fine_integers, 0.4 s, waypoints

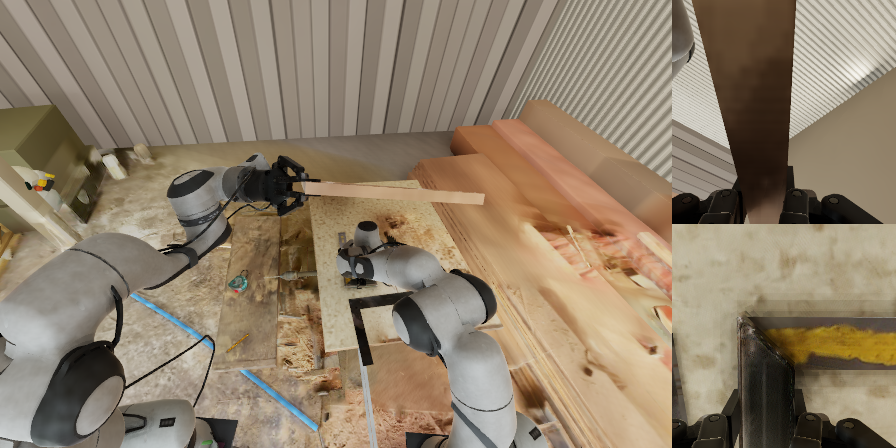R 590 -130 45, -6 1 -100, 99 13 -5, 37. L 402 21 729, -32 -90 29, 64 2 77, 25. Camera -49 -44 1112, 68 2 -74, 6 -100 2
59004,-13025,4477,-20339,-23291,436,3727,40203,2075,72928,13068,1923,-8331,2512

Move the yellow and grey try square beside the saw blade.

58931,-13185,11056,-20471,-23252,441,0,41152,2825,75658,12559,1797,-8244,8
